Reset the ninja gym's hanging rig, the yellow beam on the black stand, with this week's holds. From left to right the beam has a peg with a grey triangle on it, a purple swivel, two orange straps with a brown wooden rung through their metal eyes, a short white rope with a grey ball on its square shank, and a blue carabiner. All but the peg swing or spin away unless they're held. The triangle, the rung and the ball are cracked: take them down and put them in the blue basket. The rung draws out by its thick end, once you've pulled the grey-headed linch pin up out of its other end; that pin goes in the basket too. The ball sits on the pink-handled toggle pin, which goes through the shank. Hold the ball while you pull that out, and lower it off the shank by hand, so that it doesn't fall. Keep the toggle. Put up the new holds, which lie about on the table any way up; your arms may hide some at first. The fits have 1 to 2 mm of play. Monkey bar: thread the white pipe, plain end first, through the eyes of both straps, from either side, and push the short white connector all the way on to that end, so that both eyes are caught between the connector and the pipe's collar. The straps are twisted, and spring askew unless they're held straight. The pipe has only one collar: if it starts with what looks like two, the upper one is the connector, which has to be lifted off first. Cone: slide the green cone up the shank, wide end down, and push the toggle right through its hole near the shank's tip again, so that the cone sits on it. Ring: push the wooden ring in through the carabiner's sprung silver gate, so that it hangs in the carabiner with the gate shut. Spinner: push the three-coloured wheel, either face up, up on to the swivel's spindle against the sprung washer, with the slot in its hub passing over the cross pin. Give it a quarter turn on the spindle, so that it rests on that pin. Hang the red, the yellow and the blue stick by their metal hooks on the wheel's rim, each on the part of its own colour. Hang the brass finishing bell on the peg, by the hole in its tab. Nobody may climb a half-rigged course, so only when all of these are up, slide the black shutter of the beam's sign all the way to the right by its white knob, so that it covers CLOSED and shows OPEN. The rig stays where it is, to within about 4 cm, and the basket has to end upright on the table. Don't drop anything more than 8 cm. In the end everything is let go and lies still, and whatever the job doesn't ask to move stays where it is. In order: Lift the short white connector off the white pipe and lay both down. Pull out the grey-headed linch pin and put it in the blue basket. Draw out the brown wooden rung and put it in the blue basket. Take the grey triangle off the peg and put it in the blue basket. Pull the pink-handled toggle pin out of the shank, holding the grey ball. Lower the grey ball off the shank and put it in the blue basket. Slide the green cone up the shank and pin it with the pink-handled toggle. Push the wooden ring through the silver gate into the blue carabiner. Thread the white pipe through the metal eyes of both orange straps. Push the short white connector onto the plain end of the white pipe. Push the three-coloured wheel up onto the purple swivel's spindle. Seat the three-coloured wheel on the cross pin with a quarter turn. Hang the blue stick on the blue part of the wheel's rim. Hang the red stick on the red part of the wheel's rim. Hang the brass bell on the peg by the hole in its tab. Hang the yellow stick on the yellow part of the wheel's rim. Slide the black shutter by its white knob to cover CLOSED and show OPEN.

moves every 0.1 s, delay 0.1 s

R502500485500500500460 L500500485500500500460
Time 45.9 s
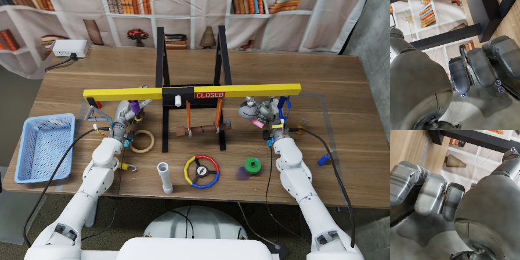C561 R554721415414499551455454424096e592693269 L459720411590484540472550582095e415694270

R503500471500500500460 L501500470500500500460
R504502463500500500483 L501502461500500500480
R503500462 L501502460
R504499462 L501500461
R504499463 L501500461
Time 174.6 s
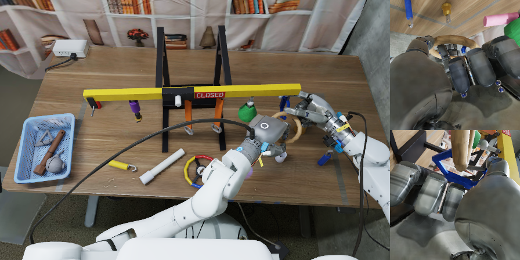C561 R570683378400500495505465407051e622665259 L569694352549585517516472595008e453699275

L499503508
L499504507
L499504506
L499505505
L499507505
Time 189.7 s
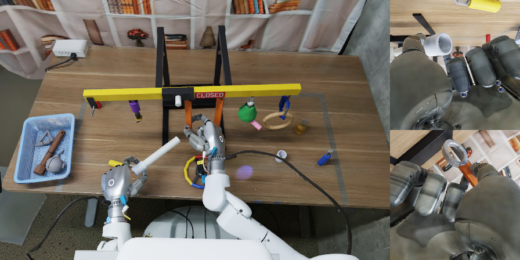C561 R495708375428539557438499422004e581700252 L457722342524573564438461568031e405681215

L521474507513501512490
L514488505507501507490
L507499501
hold
hold
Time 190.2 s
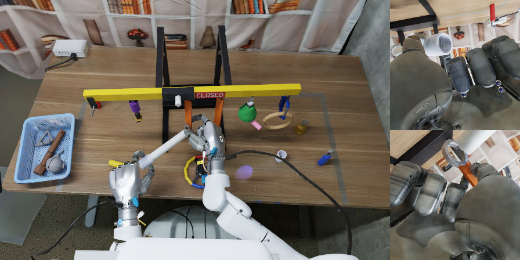C561 R495708375428539557438499422004e581700252 L462718344519569570442451565031e408684217

hold
L502500499500498500490
L505501498500497500490
L506502498
L506503497500498499490
L506501497500496500490
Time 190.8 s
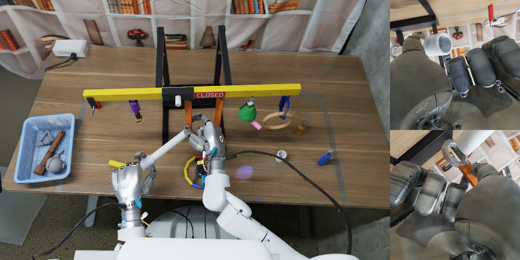C561 R495708375428539557438499422004e581700252 L463718343517569571440450562031e411686217

L506501498
L506502501
L505501504
L505499505
L502499505
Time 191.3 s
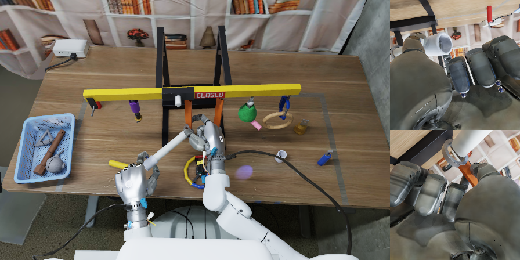C561 R495708375428539557438499422004e581700252 L466718343515569571438450561031e414688218

L499500506
L501500506
L503500507
L504500505
L504500505
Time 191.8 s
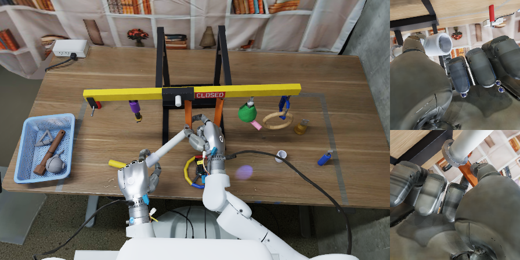C561 R495708375428539557438499422004e581700252 L467718346515569571438450561031e416690220

L505500505
L504499505
L504499505e508503499
L505500505e509504499
L504501505
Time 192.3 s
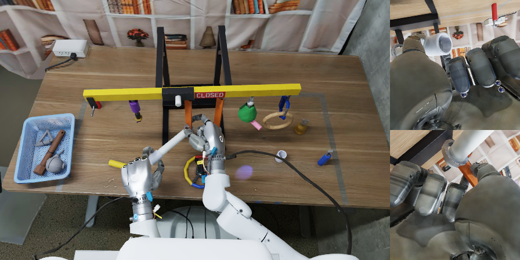C561 R495708375428539557438499422004e581700252 L469718348515569571438450561031e418692221

L502500503
hold
hold
hold
R500500500500500500528
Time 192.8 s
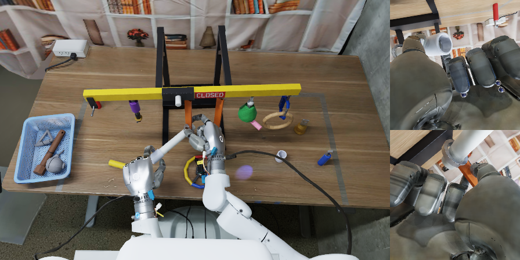C561 R495708375428539557438499422004e581700252 L470718349515569571438450561031e419692221

R500500500500500500528
R500501500500500500514
hold
R500502500
R500502500
hold
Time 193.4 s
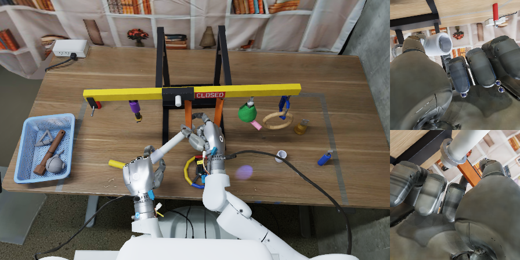C561 R495707375428539557438499422029e583700251 L470718349515569571438450561031e419692221

R510495491
R521489482
R523489473503501504500
R518491469505501507500
R511498473503500506500
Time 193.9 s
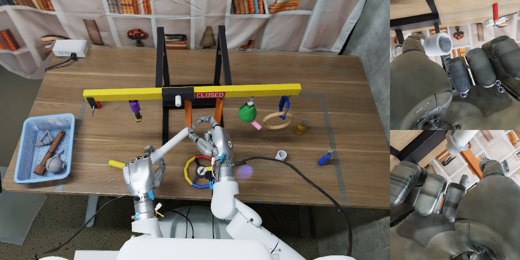C561 R502703366427533560437500422029e587698244 L470718349515569571438450561031e419692221

R517499486506501508500
R524498495510502512500e499498482
R533508499510502512500e495500484 L509497497499502501490
R538514500509503512500 L517494494498505502490
R529513502506503507500 L516494494499505501490
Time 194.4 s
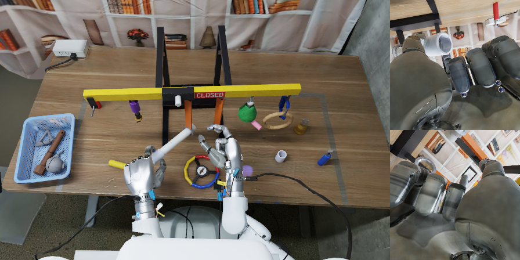C561 R514702362424507564435500424029e588696237 L473717348516570570441450563031e420693222

R521513512504502505500 L516494497498503502490e505501499
R520509520505501506500e482509510 L517493499497503503490e509504500
R520509521505501504500e479510508 L517495499497503501490
R513509520503499502500 L516493499497503502490
R506506520502497501500 L517493500497502503490
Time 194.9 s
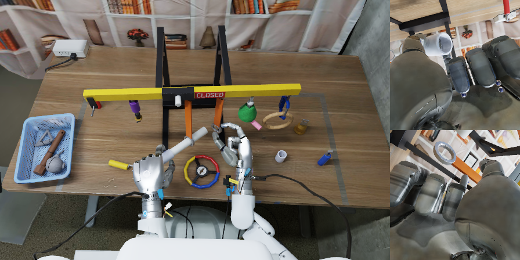C561 R522707369424496565435500424029e584699241 L480714347515574566447450568031e421694223

R501502518501497502500 L517494500497502502490e513504499
R499502512 L512497500e511502494
R495501507500497500500 L504499499
R493500506500495500500
R494499506500495500500e497501506
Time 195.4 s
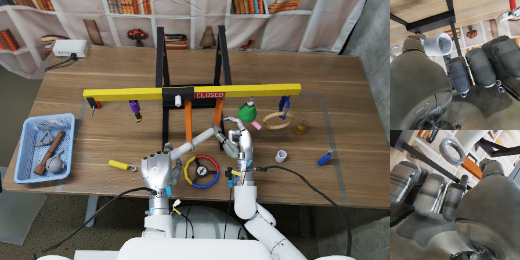C561 R522707375421494560439500420029e583700247 L485712347515576564449451571031e425695223

R494500505500496500500e496501505
R496500505500497500500
R496500506500497500500
R496500504 Le504498494
R498501502 Le504499494
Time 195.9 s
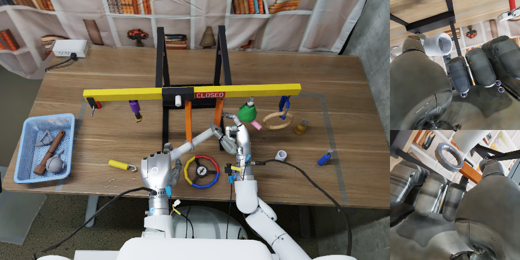C561 R519707377417494556444501417029e582700250 L485712347515576564449451571031e425695222

hold
hold
hold
R499500499500499500476
R500500500500499500476
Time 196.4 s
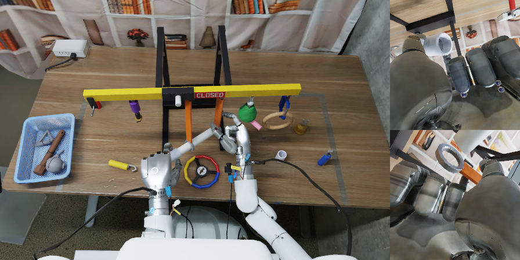C561 R519707377417494555444501417015e582700251 L484712347515576564449451571031e426695221

R500500500500500500493
R501500500500500500505
hold
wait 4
R500500500500506500500
R500500500500512500500
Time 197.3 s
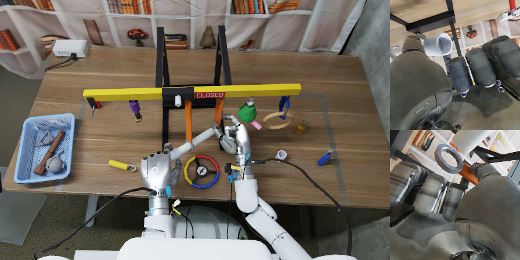C561 R519707377418495557443501418004e580700250 L484712347515576564449451571031e426695221

R500500500500515501500
R500500500500515501500
R500500499499508501500
Re490502493
Re493501495
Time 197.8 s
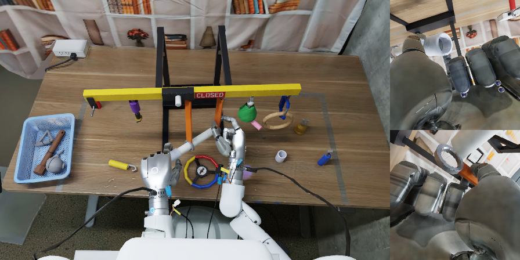C561 R519707377430494571429500430004e573702247 L484712347515576564449451571031e426695221

hold
hold
hold
L502500503500501500490
L504501505
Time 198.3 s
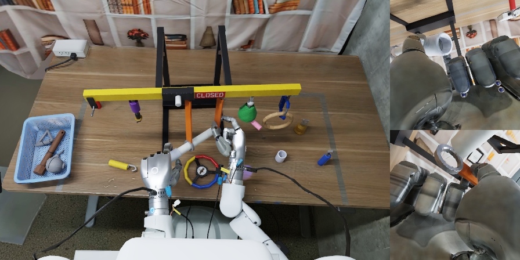C561 R519707377430494571429500430004e572702246 L485712347515576564449451571031e426695221

L503501504500501500490
L503501503
L503500503
L504501504
L505501504
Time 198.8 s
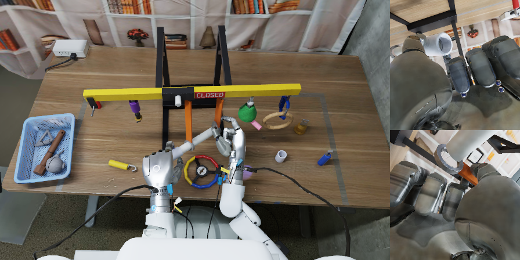C561 R519707377430494571429500430004e572702246 L486713349516576563450451571031e427696223

L505501503501500499490
L504502501502499497490
L505501502
L500500500500500500490
L500500500
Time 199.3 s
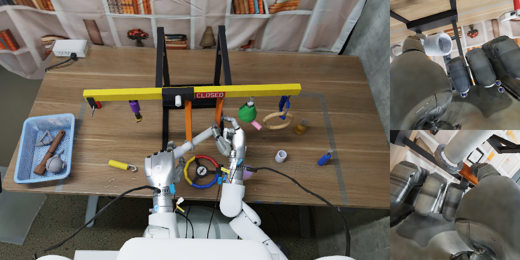C561 R519707377430494571429500430004e572702246 L487714350517574565448451570031e429696223

hold
hold
hold
L498500498
L495500496
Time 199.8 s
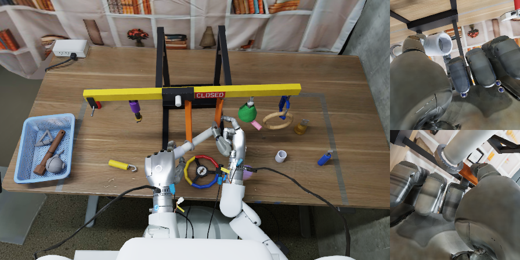C561 R519707377430494571429500430004e572702246 L487713349516574565448451570031e428696223

L495500496
L495499495
L494499495
L494500495
L497500498
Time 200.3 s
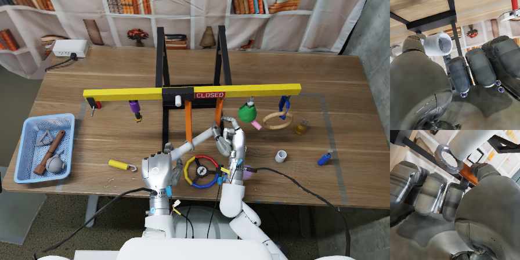C561 R519707377430494571429500430004e572702245 L485713347517574565449451570031e426695222

hold
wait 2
L501499501
L504498503499500501490
L504498503
L505500504
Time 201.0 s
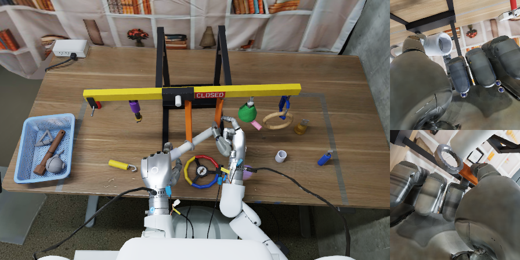C561 R519707377430494571429500430004e572702245 L485713348516575564449451571031e426695222

L506501505
L506501505
L505501503501500499490
L504502502502500497490
L505502503
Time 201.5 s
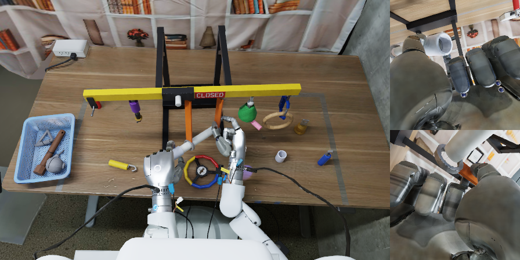C561 R519707377430494571429500430004e572702246 L486714349517574565447451570031e428696223

L500500500500500500490
L500500500
hold
hold
hold
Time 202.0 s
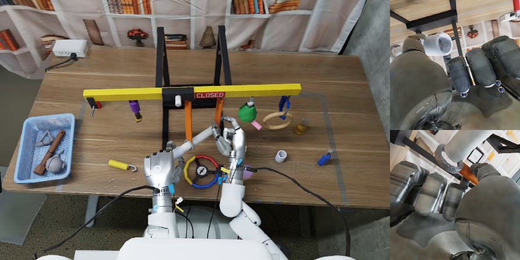C561 R519707377430494571429500430004e572702246 L487714350517574565447451570031e428696223

L498500498
L496500496
L496500496
L496500496
L495500496
L496500496
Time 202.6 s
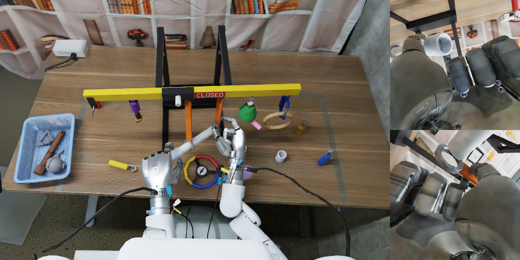C561 R519707377430494571429500430004e572702245 L485713348517574565448451570031e427695222

L498500498
hold
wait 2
L501499502499501500490
L503498504499503501490
L503498504499503501490
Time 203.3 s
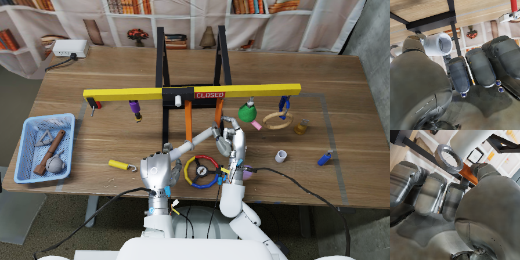C561 R519707377430494571429500430004e572702245 L485713348518575564449452571031e425695222

L503499503
L503500503
L504500504
L505500504
L505501503502500499490
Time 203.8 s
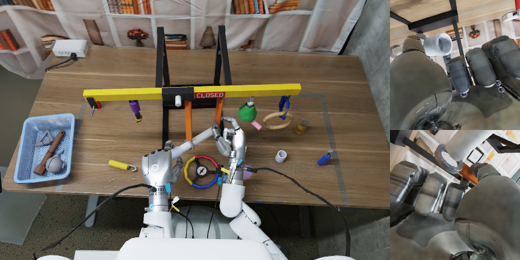C561 R519707377430494571429500430004e572702245 L486713350518575563450452572031e425695223

L504502502503499497490
L505502503
L506500504
L505500504
L505500504
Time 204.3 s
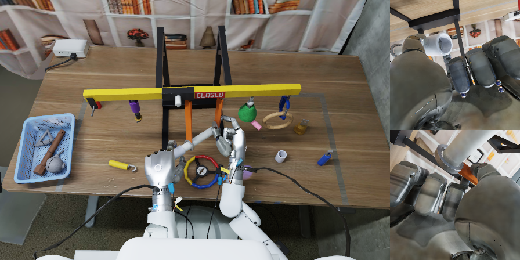C561 R519707377430494571429500430004e572702246 L488714351520573565448452570031e428696224

L506500505
L505499505
L505500505
L506500505
L505499504
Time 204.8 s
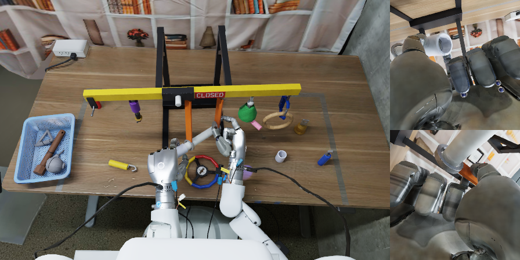C561 R519707377430494571429500430004e572702246 L490714353520574565448452570031e430697226

L503499502
L502499501
hold
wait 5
R500500500500500500540
R500500500500500500540
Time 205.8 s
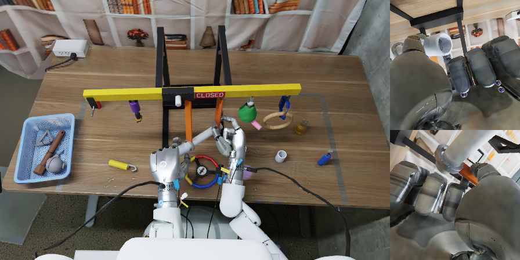C561 R519707377430494571429500430022e572702246 L491714353519573565448451570031e431698226

R500501501500501500521
hold
hold
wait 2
R511501490
R522502479
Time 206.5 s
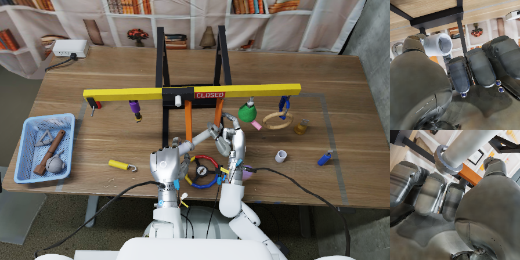C561 R519707376430494571429500430041e572702244 L491714353519573565448451570031e431698226

R518503483
R517506484499500498500e504496478
R521509480498499496500e508494473
R525511481497500496500
R524512482497500495500
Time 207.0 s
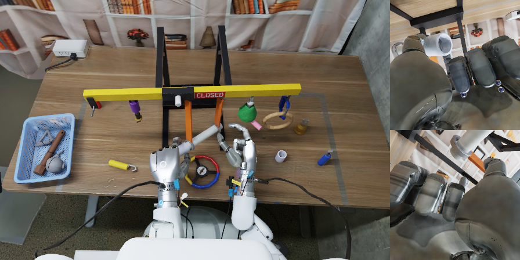C561 R529711367429499571429501429041e578699234 L491714353519573565448451570031e431698227

R524514480496500494500
R525516480495500494500
R527515482494500493500 L499503508501506499490
R529515484494499491500e519485479 L498505515502511498490
R528514486495499492500e517486482 L496504518502511499490
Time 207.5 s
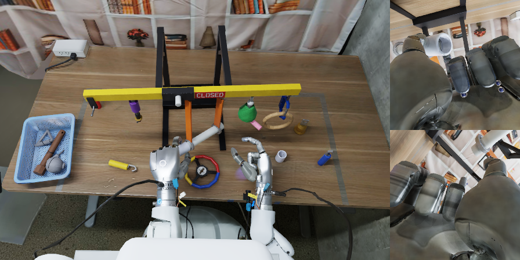C561 R541719357429514569431503428041e588693224 L492715356526572564452452574031e426697229

R531513489494500491500 L496503517502511499490
R533514491492499490500 L495503516502512498490
R531511493492499491500 L495503515502511499490
R531511493492499491500 L495502515502511500490
R532512492492499490500 L495502516501512499490
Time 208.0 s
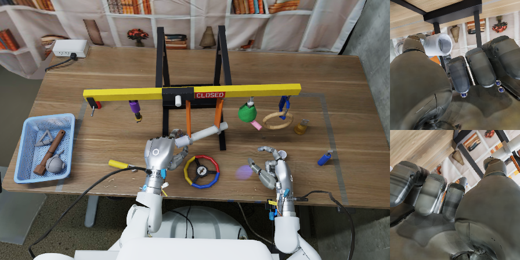C561 R556726353431534564433504426041e598684218 L491717363542569559466452581031e412693236

R532511493492499490500 L495502515501511499490
R532511495492499491500 L495502516502511500490
R533512496491499491500 L495502516501513500490
R531511497492499492500 L495501515501512501490
R529511505493499492500 L495501515501512501490
